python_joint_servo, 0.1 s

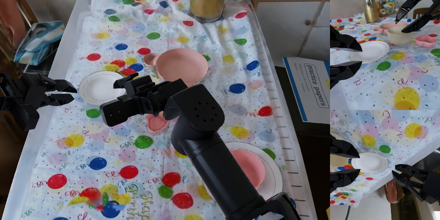R joints -28 -32 29 -99 43 -3 51, 581 -84 96, 61 53 -58, 53 27 80, 25. L joints -54 40 -60 -79 -35 -20 -30, 605 69 63, 51 -62 -59, -33 49 -81, 22. Camera 16 -203 699, 64 0 -77, 0 -100 0
right.servo_j([-0.496, -0.550, 0.505, -1.734, 0.752, -0.061, 0.896])
right.gripper.move(0.025)
left.servo_j([-0.948, 0.699, -1.047, -1.375, -0.611, -0.353, -0.529])
left.gripper.move(0.022)

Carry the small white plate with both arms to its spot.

right.servo_j([-0.542, -0.545, 0.559, -1.700, 0.791, -0.102, 0.888])
